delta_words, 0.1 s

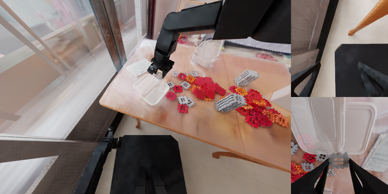R 83 347 355, -2 100 -1, -76 -1 66, 52. L -241 716 33, 0 95 30, 100 0 -1, 99. Base. Camera 422, 0 86 50, 100 0 0

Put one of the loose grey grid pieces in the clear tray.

R left 8 up 3 near 24 tipaway 1 tipright 1 close 7 B500500500
